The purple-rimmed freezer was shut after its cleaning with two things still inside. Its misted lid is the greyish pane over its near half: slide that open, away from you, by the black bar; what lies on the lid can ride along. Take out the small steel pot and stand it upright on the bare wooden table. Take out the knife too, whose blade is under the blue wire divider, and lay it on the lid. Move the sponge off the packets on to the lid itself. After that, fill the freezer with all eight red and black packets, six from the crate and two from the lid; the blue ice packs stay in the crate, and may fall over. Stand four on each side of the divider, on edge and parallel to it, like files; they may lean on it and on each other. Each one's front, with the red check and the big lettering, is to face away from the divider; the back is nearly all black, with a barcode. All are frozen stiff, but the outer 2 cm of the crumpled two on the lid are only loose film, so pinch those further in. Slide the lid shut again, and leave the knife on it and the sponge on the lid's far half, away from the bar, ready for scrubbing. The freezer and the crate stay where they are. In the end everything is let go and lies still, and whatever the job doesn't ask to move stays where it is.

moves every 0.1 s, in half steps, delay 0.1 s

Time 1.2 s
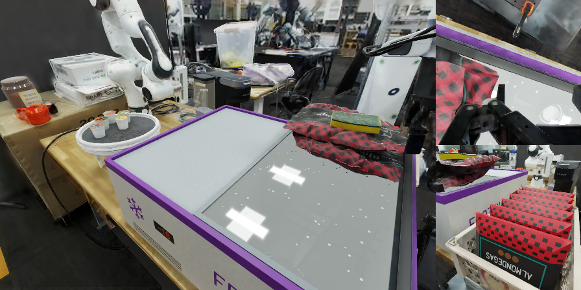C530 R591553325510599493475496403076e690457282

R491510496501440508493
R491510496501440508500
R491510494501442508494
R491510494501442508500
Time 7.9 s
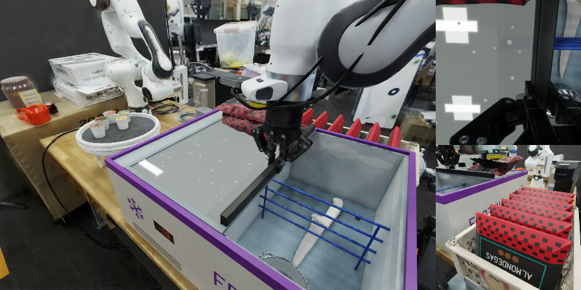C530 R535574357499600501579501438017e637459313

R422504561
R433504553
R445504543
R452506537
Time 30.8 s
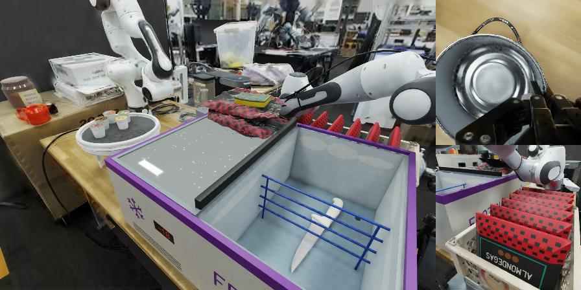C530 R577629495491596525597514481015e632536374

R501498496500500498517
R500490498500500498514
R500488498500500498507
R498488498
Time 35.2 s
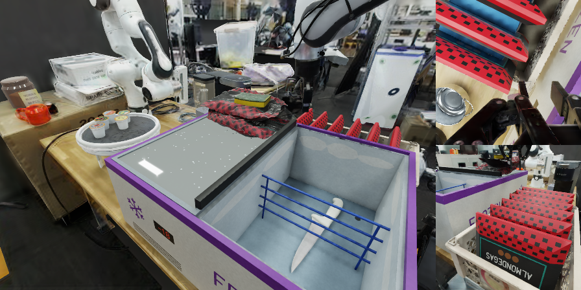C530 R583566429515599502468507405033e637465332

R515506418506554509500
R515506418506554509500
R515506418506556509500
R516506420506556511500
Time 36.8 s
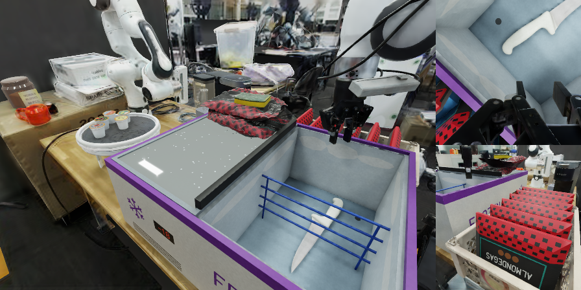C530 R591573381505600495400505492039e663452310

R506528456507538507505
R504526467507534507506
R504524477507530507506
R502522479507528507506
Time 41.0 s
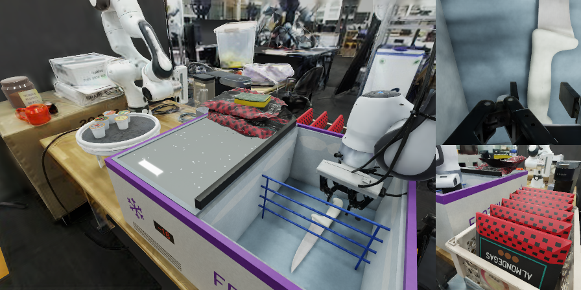C530 R593622367500600500431500572051e637461323

R492538510
R492530510
R492530510
R492530510
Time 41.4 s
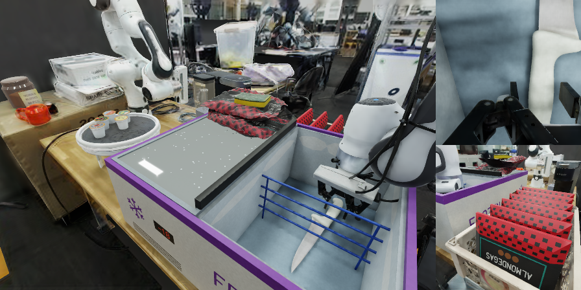C530 R593625367500600500432500573051e634463326

R494532509
R494528509
R496522509
R494516509
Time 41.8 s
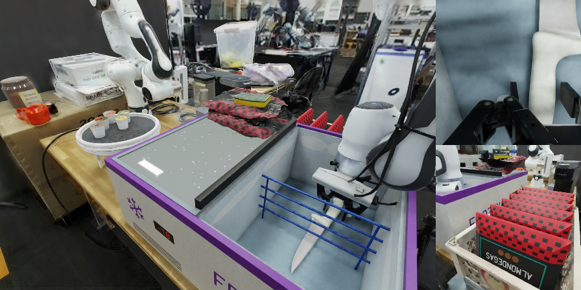C530 R593627367500600500432500574051e632465327

R494514509
R494512509500500500460
R496512509500500500460
R495512507500500500460
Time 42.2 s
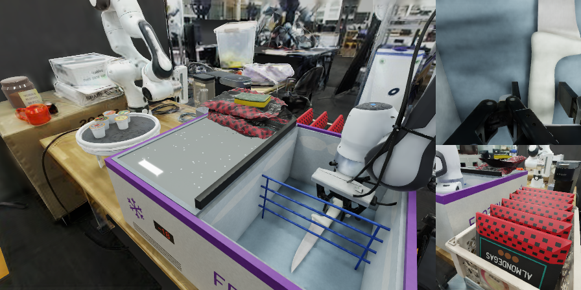C530 R592628367500600500433500574038e632465327

R499510504500500498462
R498508502500498498468
R498508502500498498468
R498508502500498498468
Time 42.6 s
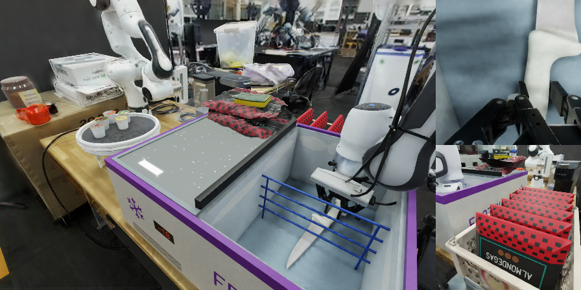C530 R592628368500600500432500574032e631465328

R500508502
R500508502
R500508502
R500508500
R500508500
R500508500
R500508500
R500508500
R500508500
R500508500
R500508500
R500508500
R503504504500510498490
R505500507500522498490
R512490512501536496490
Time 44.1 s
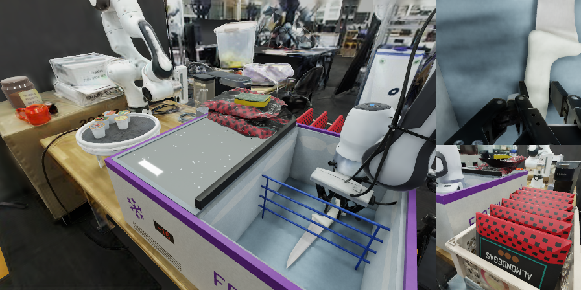C530 R592628368500600500434500575032e631465327

R517482515503548493490
R519464515506554487490
R516448511507556480490
R509428504509550474490
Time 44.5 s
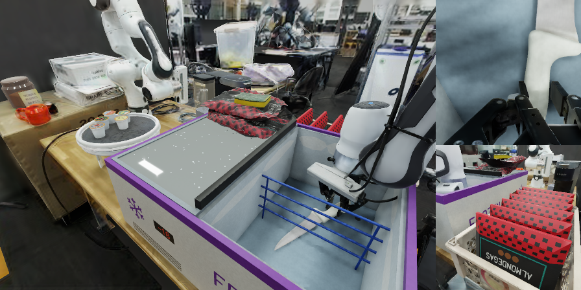C530 R595627372505600502453500588032e630465324

R506410499511544472490
R507402497512538467490
R514398497512534467490
R516398499510530466490
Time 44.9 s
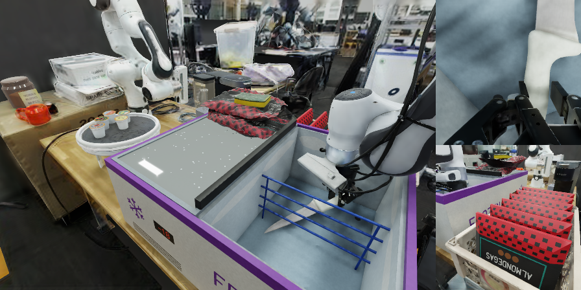C530 R595616373522597506470501595032e631462316

R519400503509528464490
R518400507511526461490
R514400512511524459490
R513402514513520459490
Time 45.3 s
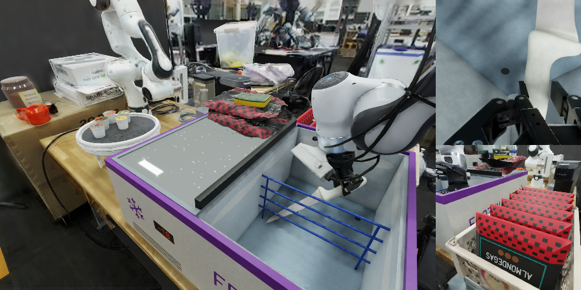C530 R597604373540591504481503598032e634460313

R513402516512520457490
R512402522513514461490
R511402528513512463490
R509382539513502469490
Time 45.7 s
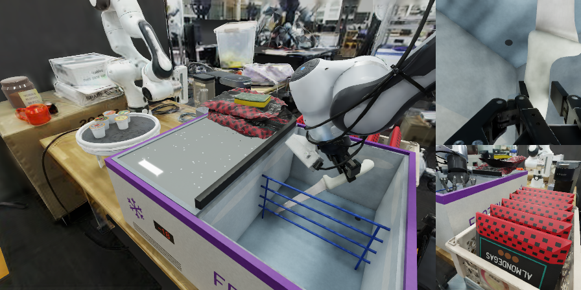C530 R597591374556583503488504599032e633460312

R508360545513496473490
R507340550512492479490
R507326548509488482490
R508320545505486485490
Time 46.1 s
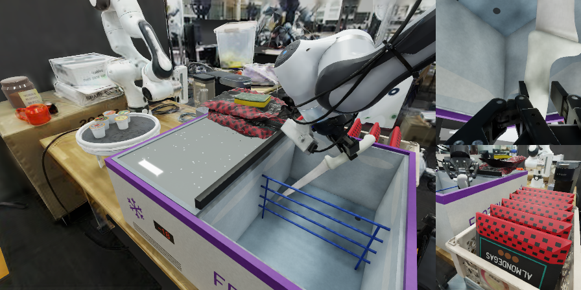C530 R597573381565575510485501599032e633460311

R510318543503484485490
R490326524502484491490
R468334504501482496490
R438354475500482502490
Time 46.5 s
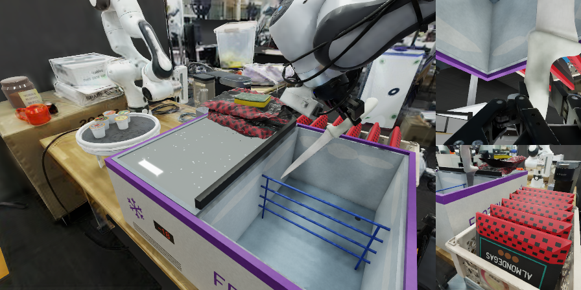C530 R594550385567572515477502597032e638458311

R416370453499482506490
R403384441500484510490
R400392435496486513490
R398398434494488513490
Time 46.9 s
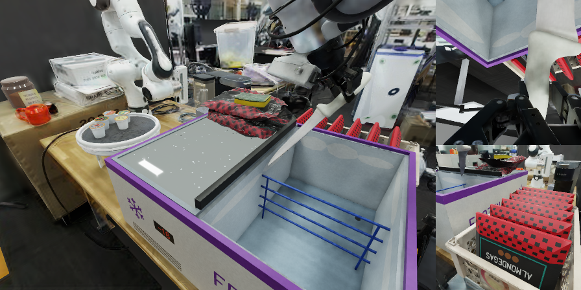C530 R578535377561576521466500594032e639457308

R396398436494490513490
R399422452495494515490
R404446465495498515490
R408466476495500515490
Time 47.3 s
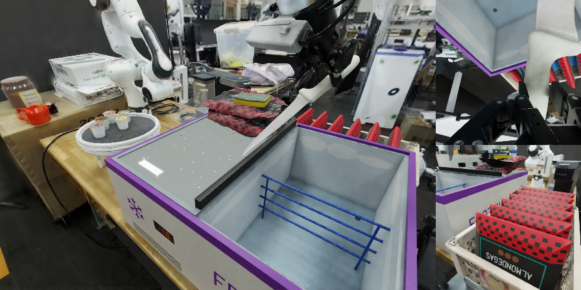C530 R562524367551583522460500592032e635459306

R437476489496502509490
R439496501496506513490
R437514510495510517490
R428526516494514523490
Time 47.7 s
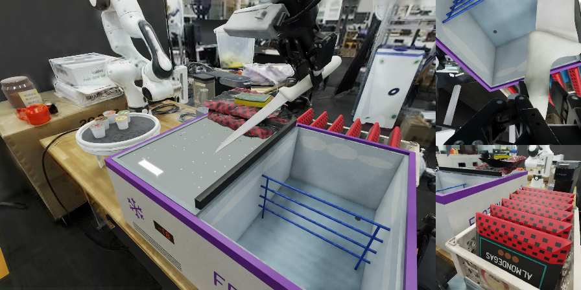C530 R551525364545588519460501592032e629462306

R442520517497512519490
R442524519498514521490
R438530518496516523490
R430538519497518527490
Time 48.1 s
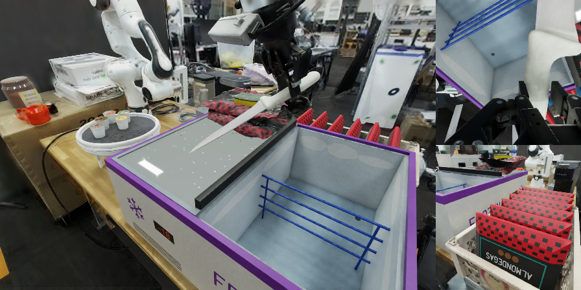C530 R541532366536592513463501593032e624464307

R444526518498518521490
R444528517498518521490
R438532516496520523490
R428538516497520527490
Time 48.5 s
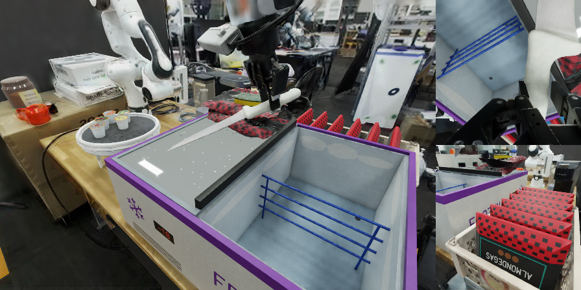C530 R532540368526596508468500595032e621467309

R444526515498518521490
R442528515498518521490e488514523
R437532514496520523490e486514523
R428536516495522527490
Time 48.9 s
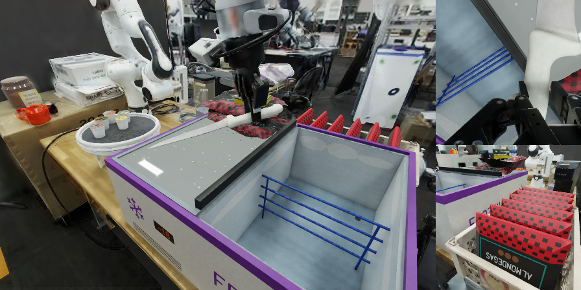C530 R522548369516599505473500596032e618470311

R444526515496520521490
R450534513495518519490
R451544509495516517490
R459536508497516515490
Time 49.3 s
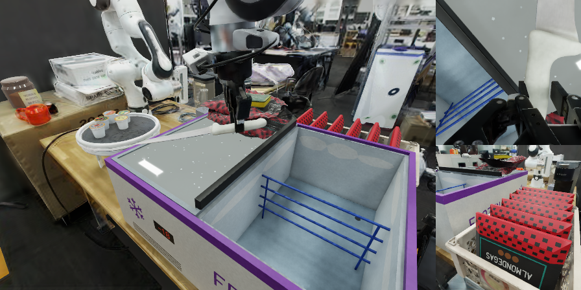C530 R514556371505600501478501597032e615472313

R474544505498514511490
R486542503500512508490
R494538499499510506490
R500530498501508504490
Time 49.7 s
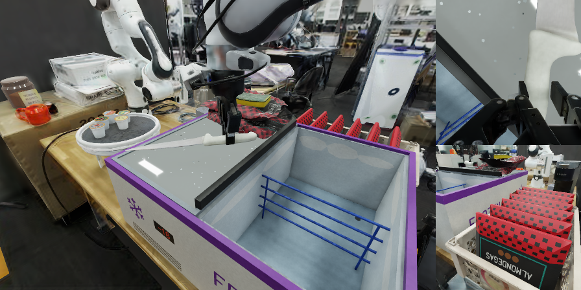C530 R510566372502600500480501598032e612475314

R502522498500508502490
R502514498500508502490
R502508498499508504490
R502504498499508504490
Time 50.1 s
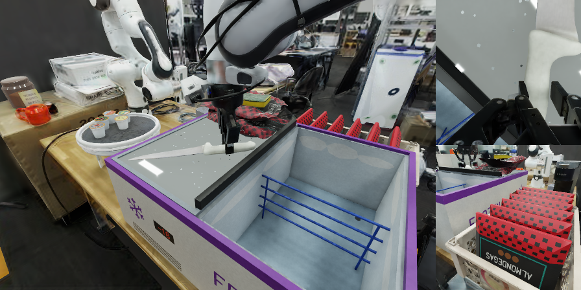C530 R510571372502600500480501598032e611476314

R502502498499508504490
R502502500500506502490
R502504500500506502490
R502506500500506502490
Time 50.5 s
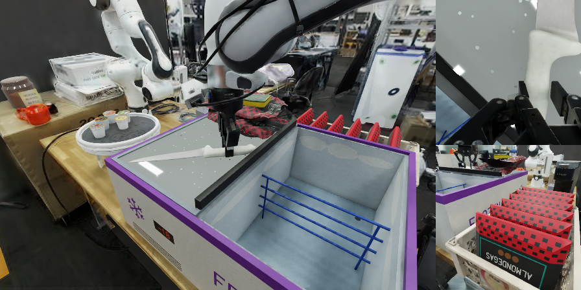C530 R510572372502600500481501598032e610477314

R502506500500506502490
R502506500500506502490
R502506500500506502490
R502506500500506502490
R502506500500506502490
R502506500500506502490
R502506500500506502490
R502506498500506502490
R502506500500506502524
R502506500500506502524
R502506500500506502524
R502502498500506502516
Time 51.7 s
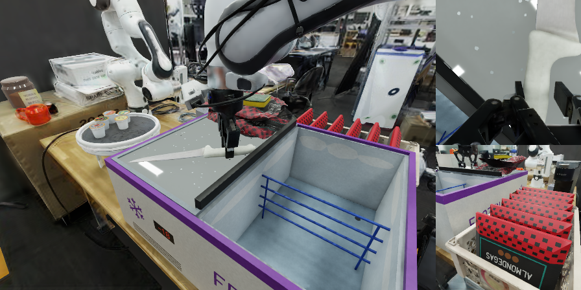C530 R510574372502600500481501598050e610477314

R502494498500506502506
R502490498
R504490497
R506490497
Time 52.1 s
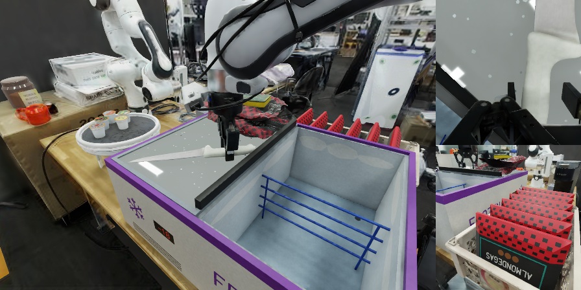C530 R510574372501600500483500599056e610477314

R506490497
R506492497
R504496497
R504500497
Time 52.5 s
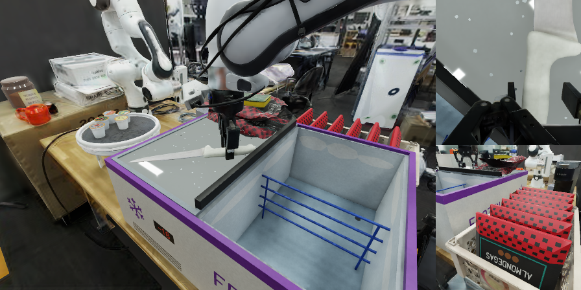C530 R510573372500600500484500599056e611476314

R502470500
R502440502
R508418513502484498500
R515408524503470493500
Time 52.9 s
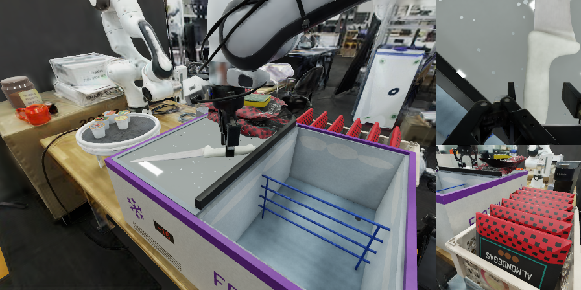C530 R510568372499600500483500599056e613474314

R521428537506456491500
R522452543508446490500
R523474545508442488500
R522484543508438488500
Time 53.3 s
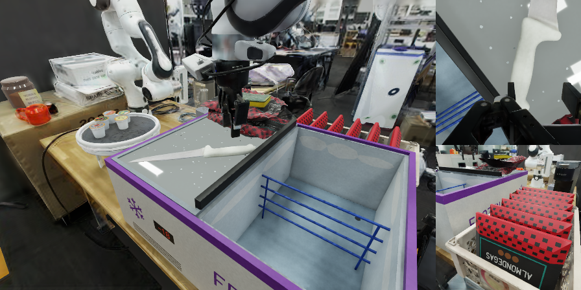C530 R513558377500600503463498593056e616472315

R523484545508438488500
R523482545508438488500
R523480545508438488500
R520478543508438488500
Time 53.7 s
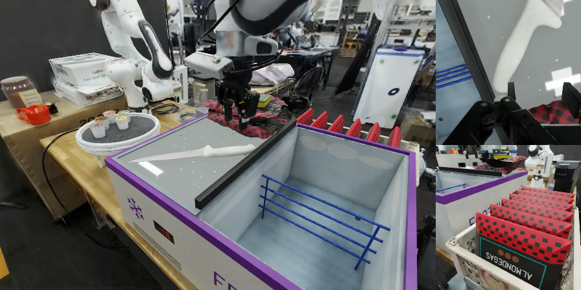C530 R516556383502600507438496578056e617471317

R520478543508438488500
R523478545508438488500
R523480545508438488500
R523480545508436488500
